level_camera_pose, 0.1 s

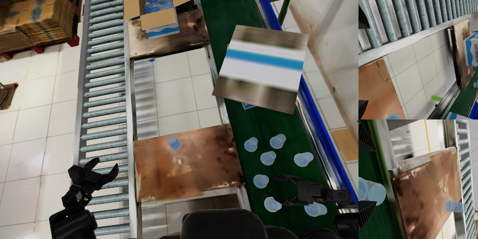R 254 961 43, -86 50 15, 18 1 98, 72. L -462 847 166, 24 56 79, 96 -1 -28, 94. Camera 1032, -15 92 37, 99 16 0
R563740261414550515518501598072 L384712291524556579596499472094

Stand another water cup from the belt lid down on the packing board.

R572740249419558508510500599072
